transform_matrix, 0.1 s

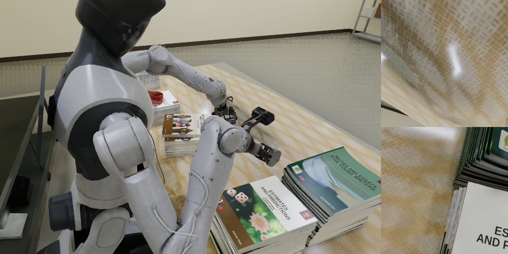R 454 -241 317, 81 11 -57, 16 -99 3, 121. L 621 260 110, 39 10 -92, -88 33 -34, 119. Camera -58 -752 853, 35 76 -54, 91 -42 0
right matrix: 0.561 0.164 0.811 0.454 0.122 -0.986 0.115 -0.241 0.819 0.035 -0.573 0.317; gripper: 0.121
left matrix: -0.264 -0.883 0.389 0.621 -0.940 0.326 0.102 0.260 -0.216 -0.338 -0.916 0.110; gripper: 0.119

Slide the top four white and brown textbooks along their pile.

left matrix: -0.267 -0.890 0.369 0.611 -0.939 0.326 0.107 0.263 -0.215 -0.318 -0.923 0.105; gripper: 0.121
